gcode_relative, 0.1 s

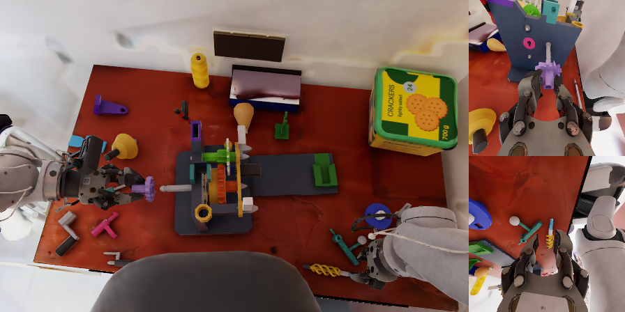R 222 -301 54, -7 9 -99, -99 13 8, 31. L 375 177 132, -1 -97 -25, -98 -3 18, 21. Camera 167 -24 852, 37 0 -93, 0 -100 0

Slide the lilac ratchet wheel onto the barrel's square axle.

T1 G91 G1 X-2.3 Y-1.1 Z-0.2 A0.1 B0.3 C-1.0 S31.6
T2 G91 G1 X0.3 Y0.4 Z0.2 A0.0 B0.0 C0.0 S0.0
